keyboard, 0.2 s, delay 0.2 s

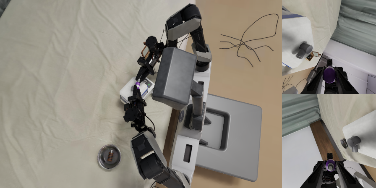R -11 770 311, -55 14 -83, 40 91 -12, 26. L -21 772 267, -7 15 99, -41 -90 11, 24. Camera 1051, 0 96 29, 100 0 0

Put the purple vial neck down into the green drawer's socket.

R> d4 r3 w7 L> a1 r2 s5 x10
